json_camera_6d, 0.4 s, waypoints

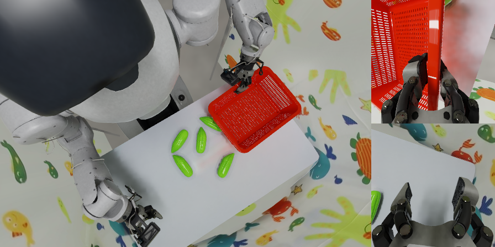R -121 391 703, 58 63 52, -65 74 -18, 78. L 237 -152 847, -11 73 67, -55 -61 58, 12. Camera 958, 0 -16 -99
{"right": {"position": [-0.121, 0.391, 0.703], "rotation": [0.500, 0.229, -0.835, -0.646, 0.741, -0.183], "gripper": 0.078}, "left": {"position": [0.237, -0.152, 0.847], "rotation": [-0.830, 0.303, -0.468, -0.546, -0.608, 0.576], "gripper": 0.012}}

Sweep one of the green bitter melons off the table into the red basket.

{"right": {"position": [-0.090, 0.355, 0.722], "rotation": [0.669, 0.055, -0.741, -0.398, 0.869, -0.295], "gripper": 0.032}, "left": {"position": [0.197, -0.201, 0.855], "rotation": [-0.833, 0.295, -0.468, -0.539, -0.619, 0.571], "gripper": 0.000}}
